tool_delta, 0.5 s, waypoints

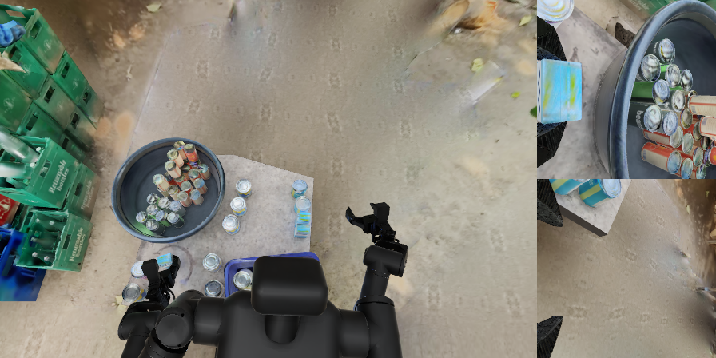R 408 1194 391, -15 60 78, 98 1 18, 95. L -412 1258 164, -20 71 67, 96 0 29, 57. Camera 1378, 1 92 39, 100 -2 0

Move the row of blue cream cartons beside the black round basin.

L488481509500500500489
